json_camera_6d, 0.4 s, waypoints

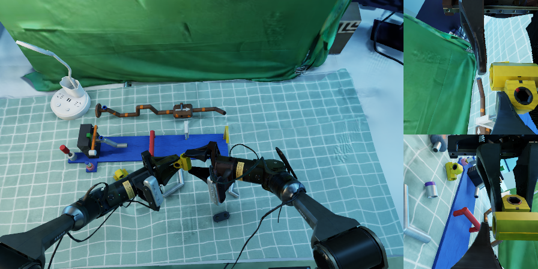R -28 75 769, -92 -11 38, -14 -81 -56, 57. L -73 78 775, 82 -41 39, 14 82 56, 24. Camera 902, 2 -43 -90
{"right": {"position": [-0.028, 0.075, 0.769], "rotation": [-0.375, 0.570, -0.731, -0.138, -0.814, -0.565], "gripper": 0.057}, "left": {"position": [-0.073, 0.078, 0.775], "rotation": [0.551, 0.409, -0.727, 0.136, 0.816, 0.562], "gripper": 0.024}}

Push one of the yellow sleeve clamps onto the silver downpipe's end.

{"right": {"position": [0.006, 0.079, 0.753], "rotation": [-0.371, 0.567, -0.736, -0.129, -0.816, -0.564], "gripper": 0.058}, "left": {"position": [-0.073, 0.078, 0.775], "rotation": [0.549, 0.410, -0.729, 0.138, 0.815, 0.562], "gripper": 0.011}}
